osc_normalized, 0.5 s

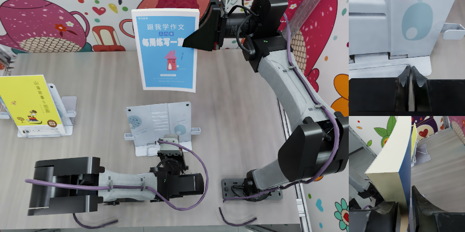R 351 -2 356, 3 100 0, 90 -3 -44, 14. L 142 15 35, 89 -16 -44, -6 -97 23, 3. Camera -23 28 810, 35 0 -94, -2 -100 -1

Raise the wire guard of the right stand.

[0.000, 0.000, 0.000, 0.000, 0.000, 0.000, 1.00, -0.040, -0.008, 0.010, 0.023, -0.327, 0.000, 1.00]
